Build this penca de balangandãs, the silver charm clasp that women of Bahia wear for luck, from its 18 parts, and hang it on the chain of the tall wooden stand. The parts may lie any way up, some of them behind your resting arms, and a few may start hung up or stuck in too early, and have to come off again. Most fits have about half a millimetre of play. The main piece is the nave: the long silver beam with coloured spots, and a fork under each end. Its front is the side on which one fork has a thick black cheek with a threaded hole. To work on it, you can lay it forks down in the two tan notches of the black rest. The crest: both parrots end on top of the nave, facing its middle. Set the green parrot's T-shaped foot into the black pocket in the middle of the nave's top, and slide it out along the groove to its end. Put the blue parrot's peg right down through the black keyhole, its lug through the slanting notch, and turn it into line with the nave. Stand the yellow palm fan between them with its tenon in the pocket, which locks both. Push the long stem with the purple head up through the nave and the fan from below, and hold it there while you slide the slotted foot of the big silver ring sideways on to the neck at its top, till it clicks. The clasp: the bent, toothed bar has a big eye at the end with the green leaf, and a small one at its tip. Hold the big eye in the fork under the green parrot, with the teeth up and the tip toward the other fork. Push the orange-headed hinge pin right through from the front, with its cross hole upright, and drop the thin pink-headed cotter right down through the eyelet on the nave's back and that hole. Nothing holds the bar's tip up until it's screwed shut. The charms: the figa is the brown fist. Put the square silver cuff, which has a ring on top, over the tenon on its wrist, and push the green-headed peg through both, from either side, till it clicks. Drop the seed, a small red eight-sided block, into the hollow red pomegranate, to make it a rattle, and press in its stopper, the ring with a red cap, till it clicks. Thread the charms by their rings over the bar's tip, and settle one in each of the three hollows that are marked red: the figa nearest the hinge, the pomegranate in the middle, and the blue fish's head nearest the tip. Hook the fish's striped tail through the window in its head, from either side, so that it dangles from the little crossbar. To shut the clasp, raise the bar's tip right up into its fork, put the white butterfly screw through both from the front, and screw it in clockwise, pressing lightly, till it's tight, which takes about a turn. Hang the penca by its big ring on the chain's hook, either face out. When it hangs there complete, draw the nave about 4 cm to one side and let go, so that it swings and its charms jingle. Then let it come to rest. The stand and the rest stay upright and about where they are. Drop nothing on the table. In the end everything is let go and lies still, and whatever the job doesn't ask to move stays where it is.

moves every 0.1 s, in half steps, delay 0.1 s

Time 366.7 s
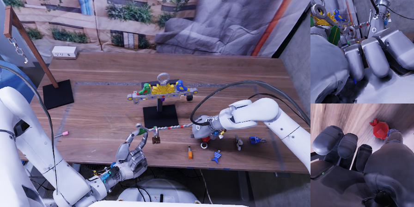C555 R556704352540585535590472466054e614627273 L487665335549433555576564510022e409599314

R502514504500498496500e502488510
R504514504500498494500e503486512
R506510504
R504504502
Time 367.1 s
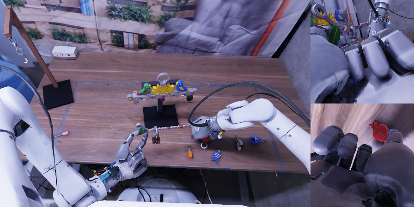C555 R556706353542583536589469467054e614626274 L487665335549433555576564510022e409599314

hold
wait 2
R506514506500498500500
R512524509
R512526507498498500500
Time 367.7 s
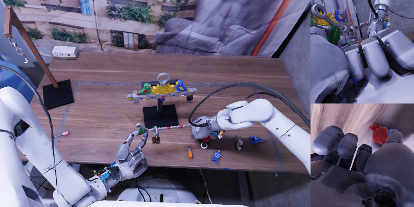C555 R557708354542583537589469468054e613626275 L487665335549433555576564510022e409599314

R508522504
R504512502e502488508
R502510502e504486508
R506510504
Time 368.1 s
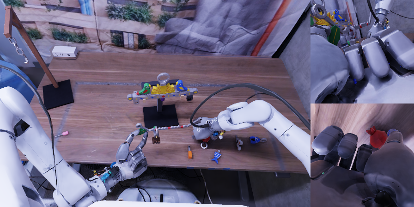C555 R559712355542583537590469469054e613626276 L487665335549433555576564510022e409599314

R506512504
R508512506
R502508504
R500504500498498500491
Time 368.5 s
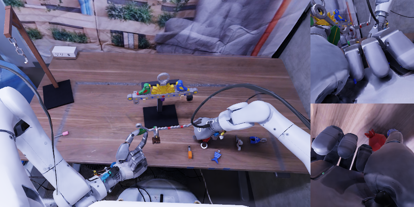C555 R560714356542583537590469469054e613625276 L487665335549433555576564510022e409599314

R496502498500498500491
R498502498500500500490
R498502496500500500495
R498502496500500500493e504490502
